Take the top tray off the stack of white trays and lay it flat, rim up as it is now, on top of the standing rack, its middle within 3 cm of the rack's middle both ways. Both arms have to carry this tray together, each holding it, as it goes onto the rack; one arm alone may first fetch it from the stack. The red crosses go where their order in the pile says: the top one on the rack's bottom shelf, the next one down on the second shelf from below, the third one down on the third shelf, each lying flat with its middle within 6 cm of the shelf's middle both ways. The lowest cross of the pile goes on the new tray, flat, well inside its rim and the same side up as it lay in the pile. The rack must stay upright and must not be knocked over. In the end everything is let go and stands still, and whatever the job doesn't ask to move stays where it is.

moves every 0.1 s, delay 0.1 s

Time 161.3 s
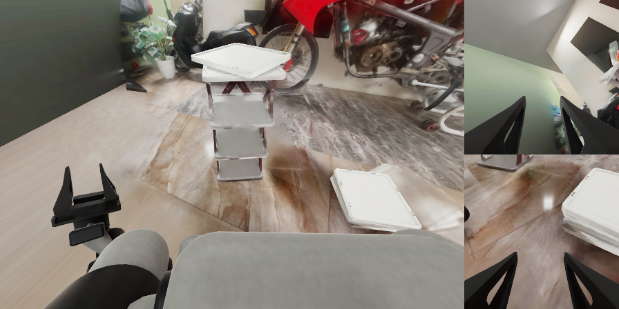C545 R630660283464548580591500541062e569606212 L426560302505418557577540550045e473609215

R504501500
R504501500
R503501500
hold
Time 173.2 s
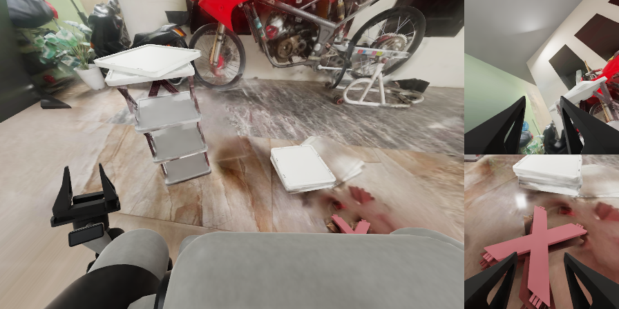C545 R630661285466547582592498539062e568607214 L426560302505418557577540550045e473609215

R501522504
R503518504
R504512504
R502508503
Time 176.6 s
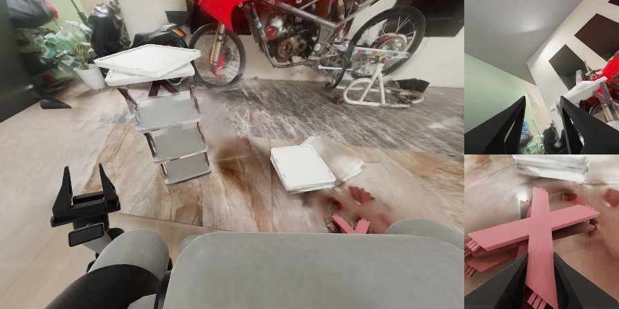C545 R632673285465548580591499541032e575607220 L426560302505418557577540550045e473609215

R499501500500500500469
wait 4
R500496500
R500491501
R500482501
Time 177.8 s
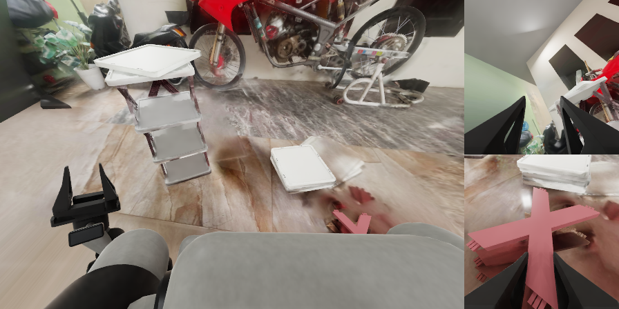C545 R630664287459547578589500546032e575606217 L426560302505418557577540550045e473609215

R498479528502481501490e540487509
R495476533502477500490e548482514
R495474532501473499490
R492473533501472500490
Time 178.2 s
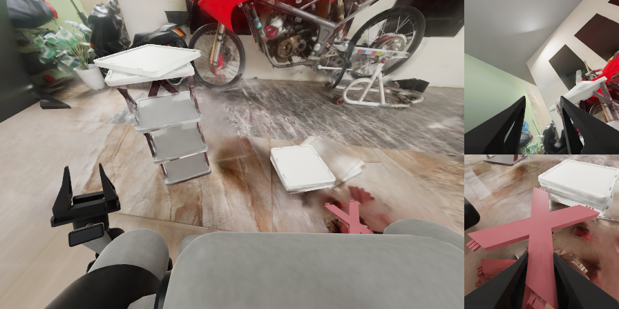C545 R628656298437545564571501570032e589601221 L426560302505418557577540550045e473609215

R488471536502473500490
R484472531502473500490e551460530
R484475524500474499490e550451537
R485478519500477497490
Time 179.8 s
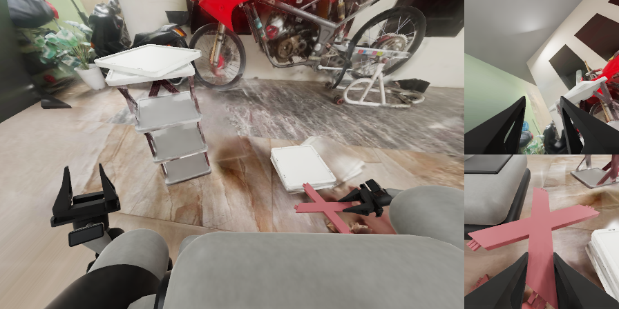C545 R600639317411545498499501600032e618571249 L426560302505418557577540550045e473609215

R504500502
R503500502
hold
hold
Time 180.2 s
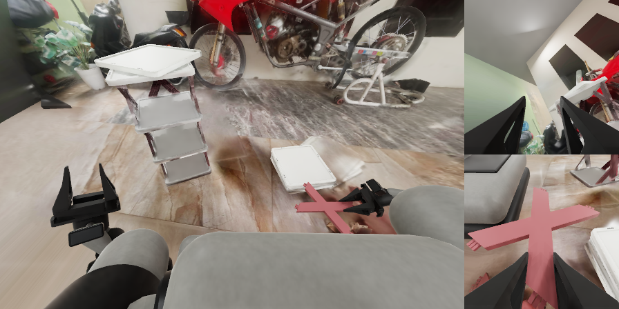C545 R601639317411546499499501600032e618571249 L426560302505418557577540550045e473609215

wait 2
B502504502
B504509505
B505514507
B506517508
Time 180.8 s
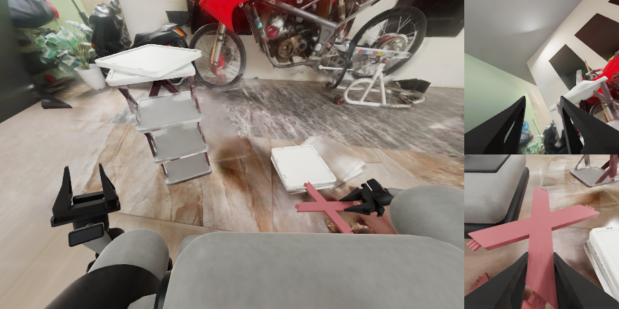C545 R601639317411546499499501600032e618571249 L426560302505418557577540550045e473609215

B506518509
B505518509
B505518509
B505519508
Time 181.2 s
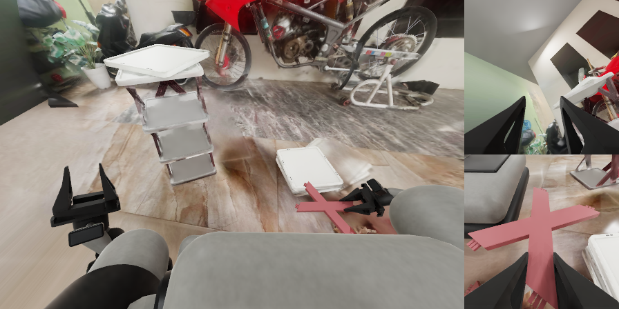C545 R601639317411546499499501600032e618571249 L426560302505418557577540550045e473609215

B505519508
B505519508
B505519509
B505518509
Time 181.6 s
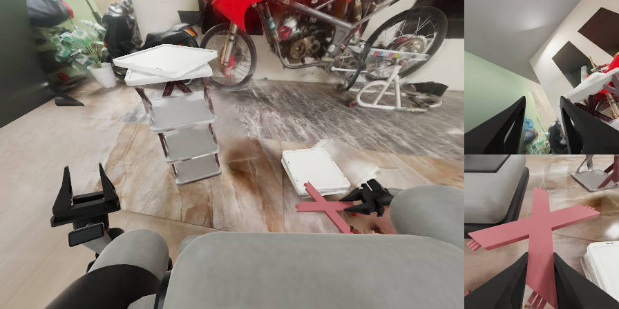C545 R601639317411546499499501600032e618571249 L426560302505418557577540550045e473609215

B505518509
B505518509
B505519509
B505519509
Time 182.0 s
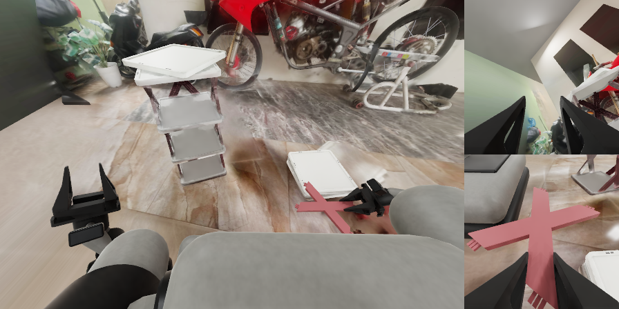C545 R601639317411546499499501600032e618571249 L426560302505418557577540550045e473609215

B505519509
B505519509
B505518508
B505518508
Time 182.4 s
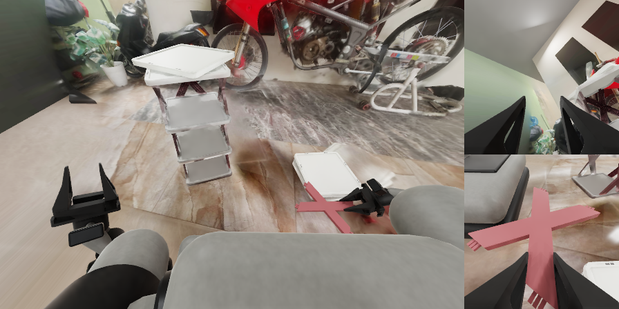C545 R601639317411546499499501600032e618571249 L426560302505418557577540550045e473609215

B505518508
B505518509
B505519509
B505519509
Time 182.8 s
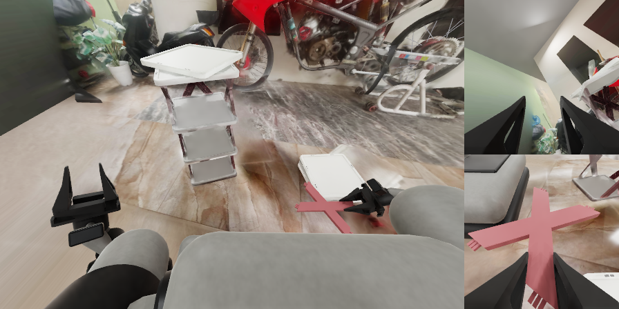C545 R601639317411546499499501600032e618571249 L426560302505418557577540550045e473609215

B505519509
B505519508
B505519508
B505518509
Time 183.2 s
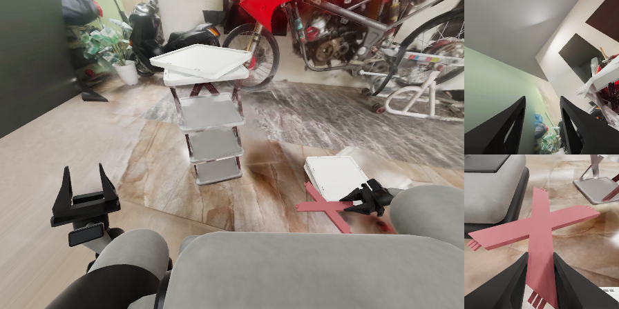C545 R601639317411546499499501600032e618571249 L426560302505418557577540550045e473609215

B505518509
B505518509
B505518509
B505519508
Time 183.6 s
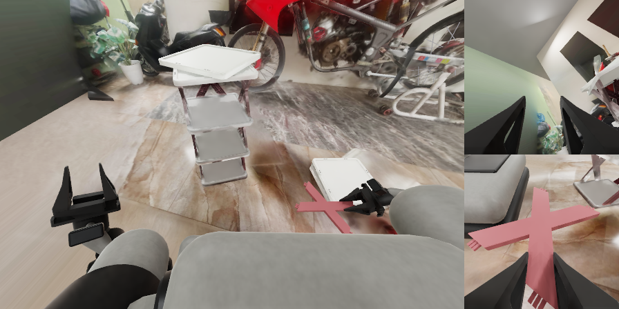C545 R601639317411546499499501600032e618571249 L426560302505418557577540550045e473609215

B505519509
B505519509
B506519509
B506519509
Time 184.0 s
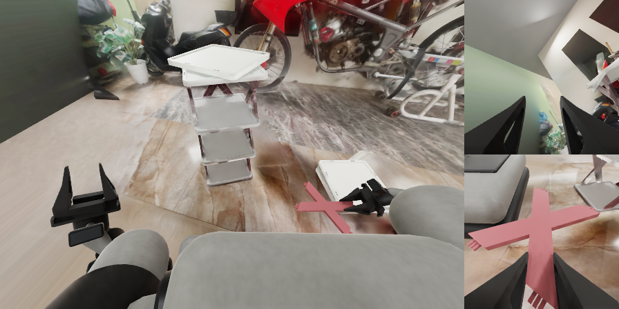C545 R601639317411546499499501600032e618571249 L426560302505418557577540550045e473609215

B506518508
B505518508
B505518509
B505519509
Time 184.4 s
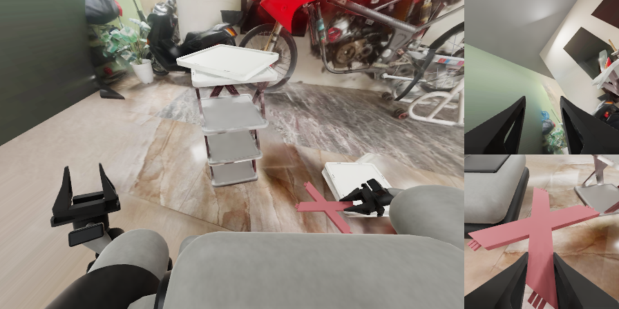C545 R601639317411546499499501600032e618571249 L426560302505418557577540550045e473609215

B505519509
B505519509
B505519508
B505519509
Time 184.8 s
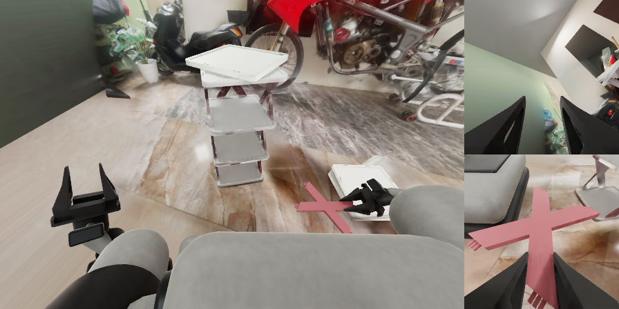C545 R601639317411546499499501600032e618571249 L426560302505418557577540550045e473609215

B505518509
B505518509
B505518509
B505519508
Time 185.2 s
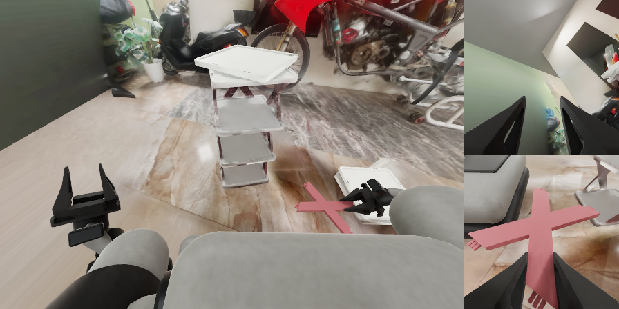C545 R601639317411546499499501600032e618571249 L426560302505418557577540550045e473609215

B505519508
B506519508
B506519509
B506519509
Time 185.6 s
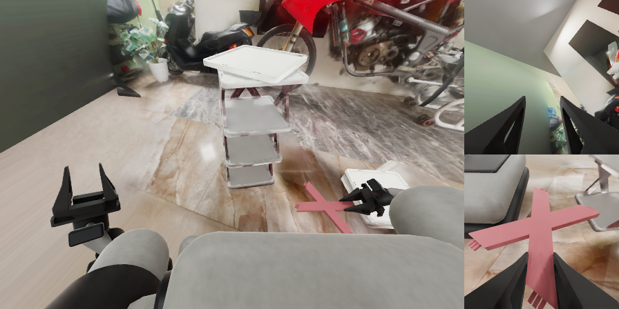C545 R601639317411546499499501600032e618571249 L426560302505418557577540550045e473609215

B505519509
B505518509
B505518509
B505518508
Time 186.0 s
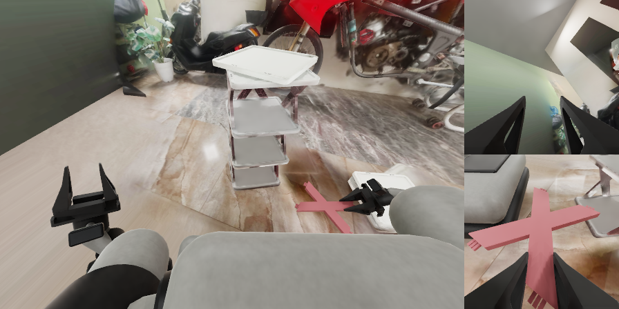C545 R601639317411546499499501600032e618571249 L426560302505418557577540550045e473609215

B505519508
B505519509
B505519509
B505519509
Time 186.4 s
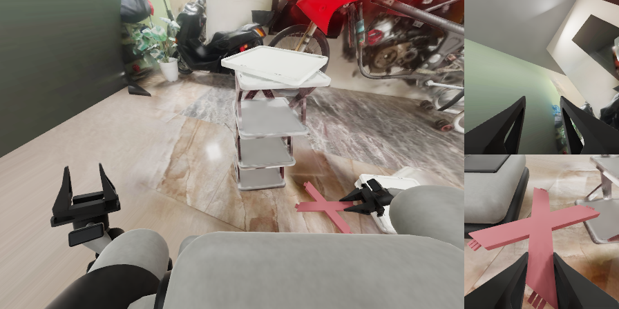C545 R601639317411546499499501600032e618571249 L426560302505418557577540550045e473609215

B505519508
B506518508
B506518509
B506518509
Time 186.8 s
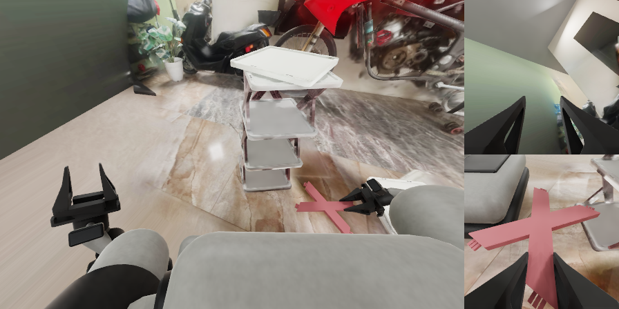C545 R601639317411546499499501600032e618571249 L426560302505418557577540550045e473609215

B504514506
B502509503
B501505501
hold
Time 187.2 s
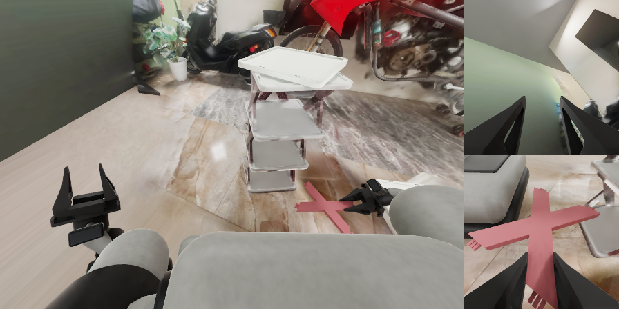C545 R601639317411546499499501600032e618571249 L426560302505418557577540550045e473609215

hold
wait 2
R499503503
R497504507499500501490
R494509516497500502490
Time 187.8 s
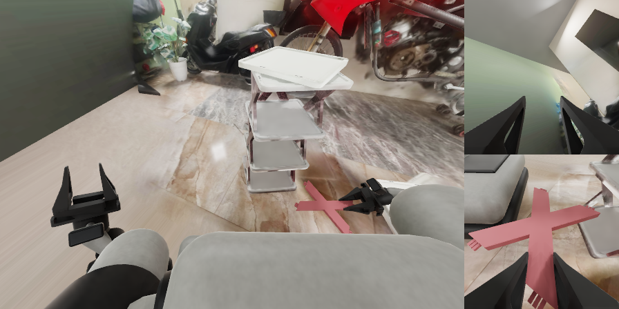C545 R601639319411546500500500600032e617572251 L426560302505418557577540550045e473609215

R491513524496500502490
R479518533497503503490e480517533
R472522538498506503490
R465528539499512503490
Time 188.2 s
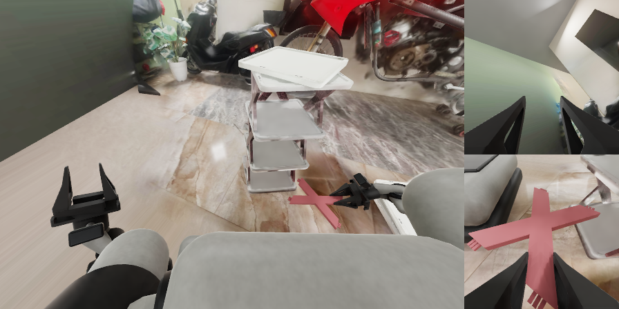C545 R597645328410544500502505600032e612579259 L426560302505418557577540550045e473609215

R458533536499516503490
R459534529499518502490
R461534523499519501490
R467529519500519500490
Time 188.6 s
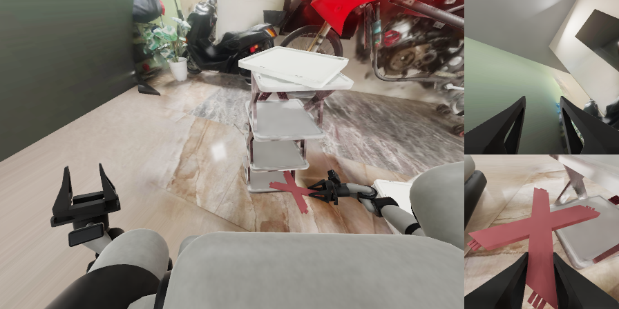C545 R583657343411541522526505596032e604586264 L426560302505418557577540550045e473609215

R472525515500518499490
R477521513500517499490e497507492
R479518512500516498490
R482515511500515498490
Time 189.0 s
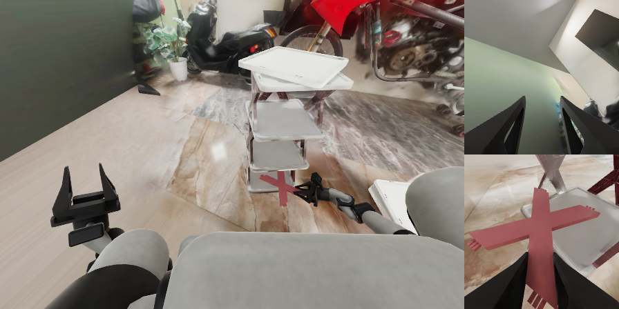C545 R573666351421542545551504586032e602590260 L426560302505418557577540550045e473609215

R484511512500514499490
R486512509499513499490
R485513507499512498490
R486512506500511498490
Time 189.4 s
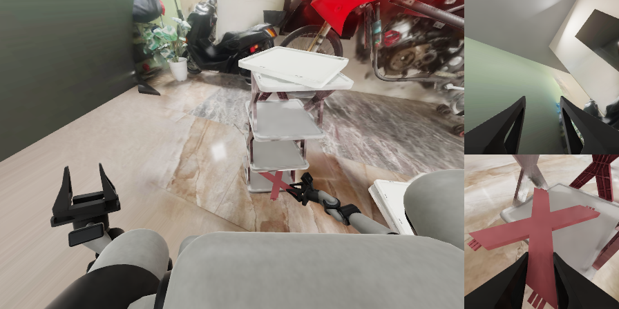C545 R568669357433543560568502573032e600592259 L426560302505418557577540550045e473609215

R487510507500510499490
R488509506499510499490
R487509506499510499490
R488508506499509499490
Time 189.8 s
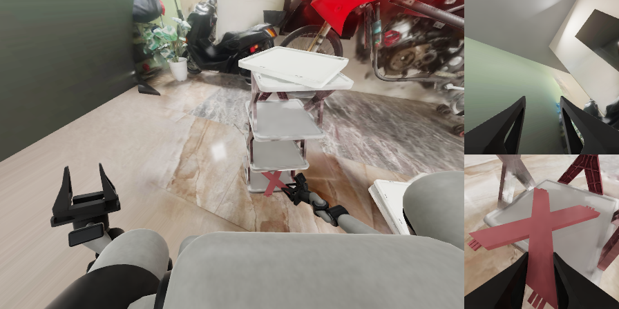C545 R565672360443545569578501563032e597595258 L426560302505418557577540550045e473609215

R489508505499509499490
R490506507500508498490
R489506508500507499490
R491505513499505500490
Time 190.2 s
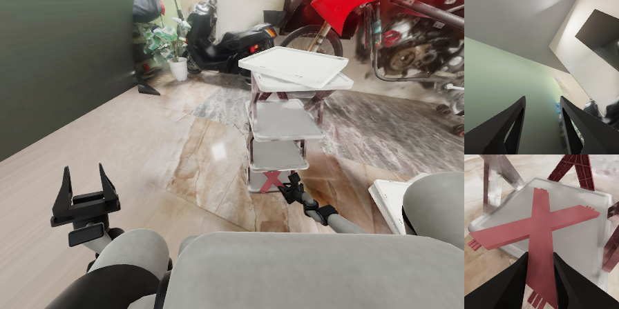C545 R562675364455546577586499551032e592598259 L426560302505418557577540550045e473609215

R494505516
R498502520
R497499522
R498499522
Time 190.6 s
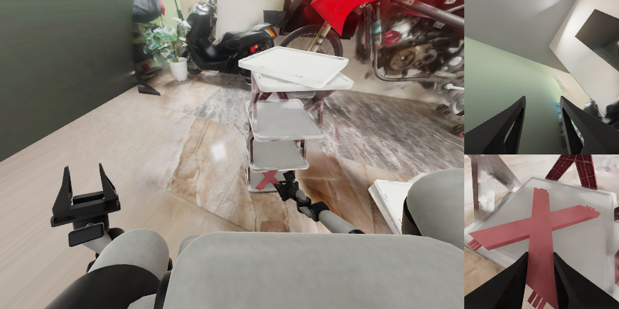C545 R559677369457547577588501548032e587600263 L426560302505418557577540550045e473609215

R497500521
R496499519
R496498519
R497500512
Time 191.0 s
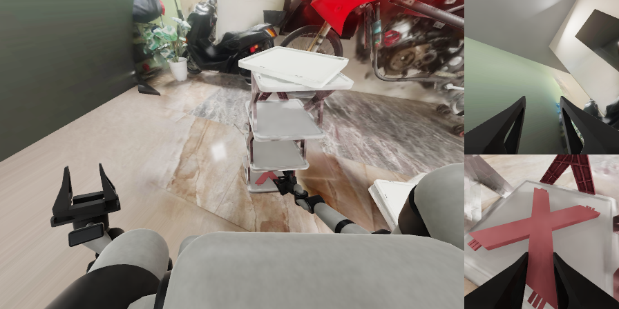C545 R559677376457548577588500548032e583599270 L426560302505418557577540550045e473609215

R498502506
R498503501
R500503500
hold
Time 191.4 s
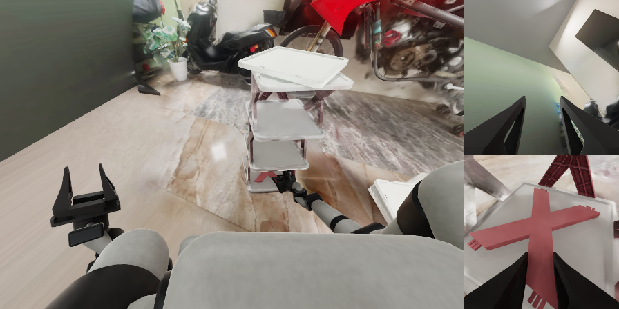C545 R559677379457547577588501548032e580599273 L426560302505418557577540550045e473609215

hold
hold
hold
R500501500500500499531
R500501500500500499531
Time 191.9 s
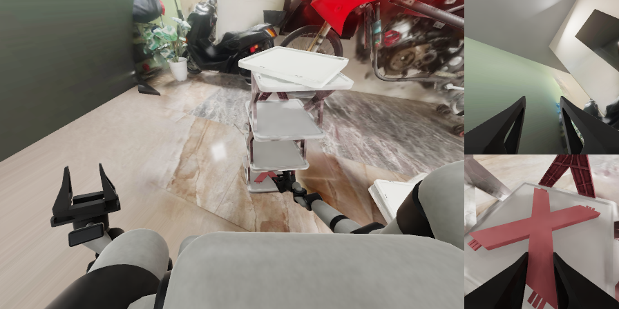C545 R559677379457547577587500548033e580599274 L426560302505418557577540550045e473609215

R500501500500500500528
R500501500500500500508
hold
hold
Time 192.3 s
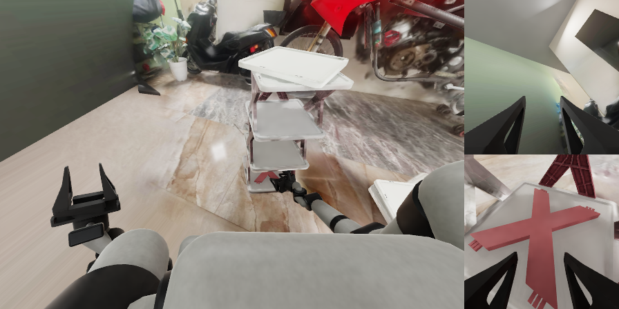C545 R558677379457547577587500549062e580599273 L426560302505418557577540550045e473609215

hold
R501501496
R503502493
R510501486
R512506477
R514508472
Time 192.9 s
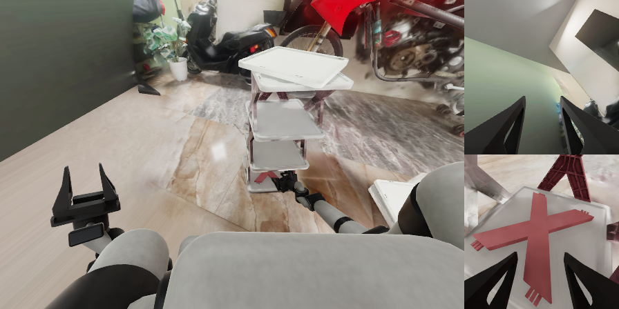C545 R560675377457546578587499549062e583599271 L426560302505418557577540550045e473609215

R516507472
R514504474
R512503475
R513501479499502500500
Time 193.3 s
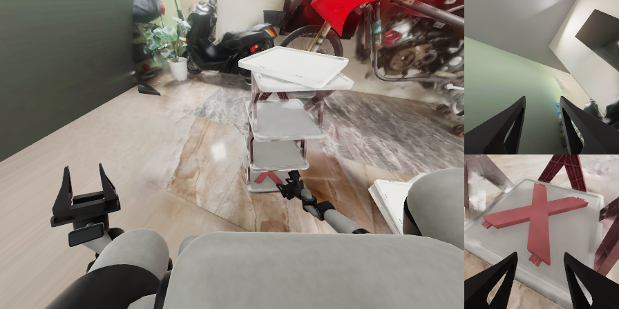C545 R566675368457546578587499549062e590599262 L426560302505418557577540550045e473609215

R516500484500503500500
R525498487500505500500
R532496487500508501500
R546491483501511501500
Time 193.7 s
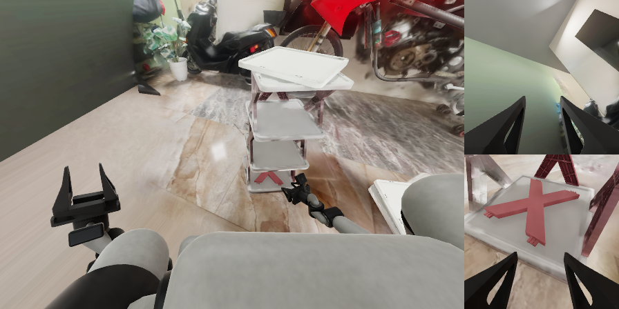C545 R572674362461546580590500545062e596597256 L426560302505418557577540550045e473609215

R555488480501512500500
R561489473501513500500
R562489468501515500500e522485467
R561490463500515500500
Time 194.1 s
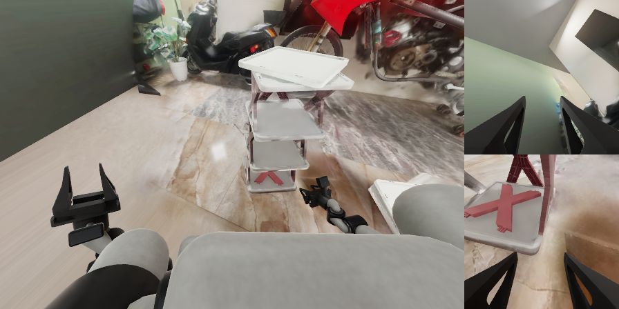C545 R594667355475543587596499528062e604591246 L426560302505418557577540550046e473609215

R558491459500515500500
R557491457500515500500
R556491456500515500500
R553492453499515500500
